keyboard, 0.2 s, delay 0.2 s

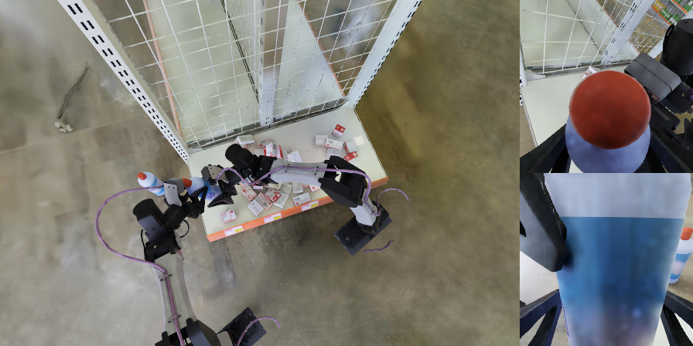R -177 892 209, -83 32 -45, -41 20 89, 89. L -198 834 209, 43 40 81, 86 -46 -23, 58. Camera 1075, 0 95 30, 100 0 0

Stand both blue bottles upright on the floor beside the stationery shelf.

R> d14 r7 w8 L> a2 f1 s1 x40
